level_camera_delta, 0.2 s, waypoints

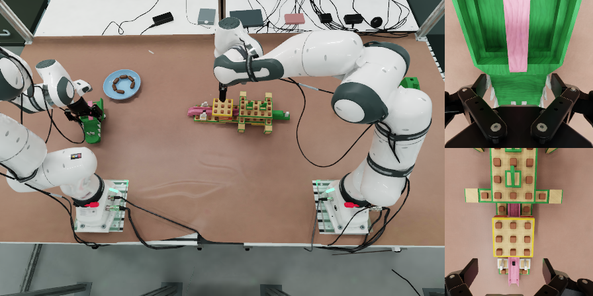R -16 898 685, -6 100 0, -7 -1 -100, 88. L -657 1031 618, 2 99 -12, 99 0 17, 88. Camera 1087, -2 91 42, 100 2 0

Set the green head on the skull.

R500500500500500500501 L500511498502500501501
